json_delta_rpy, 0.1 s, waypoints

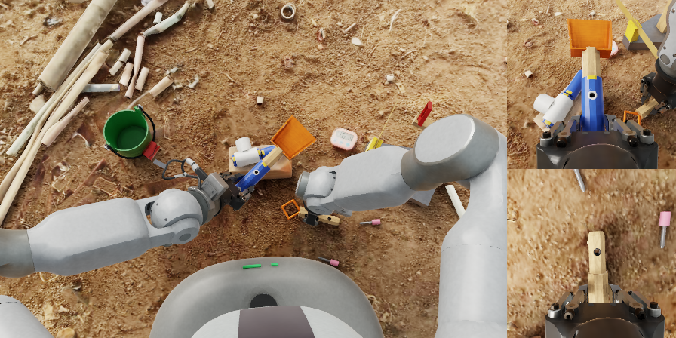R 338 -140 32, -2 -3 -100, -95 31 1, 28. L 395 32 209, 41 -45 -79, -74 -67 0, 32. Camera 148 25 1255, 26 0 -97, -2 -100 0

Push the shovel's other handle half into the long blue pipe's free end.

{"right": {"position": {"x": 4.4, "y": 1.4, "z": 38.8}, "rotation": {"roll": 0.3, "pitch": -0.4, "yaw": 0.5}, "grip": 0.01}, "left": {"position": {"x": -0.1, "y": -0.3, "z": 0.0}, "rotation": {"roll": -0.1, "pitch": -0.1, "yaw": 0.4}, "grip": 0.00}}
